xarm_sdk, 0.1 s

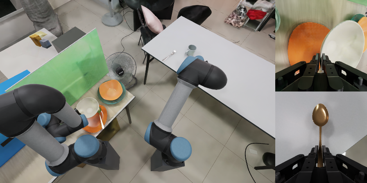R 667 -571 76, 10 -41 -90, -97 -24 0, 9. L 244 415 143, 41 -33 -85, 66 -53 53, 6. Camera -143 -17 1229, 49 1 -87, 3 -100 1
right.set_servo_cartesian([667.4, -571.4, 76.1, -180.0, -25.2, -76.1])
right.set_gripper_position(94)
left.set_servo_cartesian([243.7, 414.8, 142.9, 148.3, 0.1, 51.2])
left.set_gripper_position(63)

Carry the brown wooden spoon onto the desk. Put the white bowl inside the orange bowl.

right.set_servo_cartesian([668.3, -571.2, 77.0, -179.9, -25.3, -76.2])
right.set_gripper_position(0)
left.set_servo_cartesian([253.1, 412.6, 143.7, 148.3, 0.1, 51.0])
left.set_gripper_position(0)
